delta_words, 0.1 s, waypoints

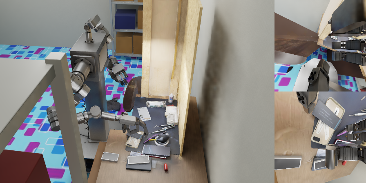R -33 1236 1306, 1 99 -12, -86 7 51, 120, tips -60 -30 152, -100 -166 147, -76 -187 143, -6 -90 64. L -126 1180 1849, 22 98 -4, 64 -17 -75, 21, tips -57 92 118, -57 116 114, -34 141 123, -11 105 31. Camera 1291, 0 56 83, 100 0 0

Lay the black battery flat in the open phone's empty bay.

R left 1 away 1 cw 2 open 4r500500500 L right 1 tipaway 0 open 1t500500499i500499499m500499500r500500499
